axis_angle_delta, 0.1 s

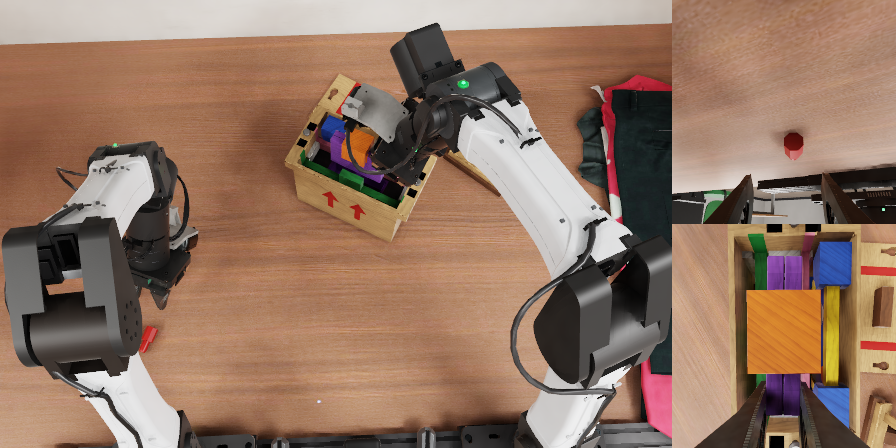R 393 -47 179, 19 35 -92, 86 -51 -2, 18. L 234 306 56, -48 21 -85, -36 -93 -2, 40. Camera 24 31 896, 36 -1 -93, -4 -100 0

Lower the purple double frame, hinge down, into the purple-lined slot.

right position: 0.1 -0.1 -1.1; rotation: -0.73 -0.35 0.59 1.1; gripper: 0.0
left position: -1.4 0.2 -0.4; rotation: 0.16 0.99 -0.01 3.2; gripper: 3.9
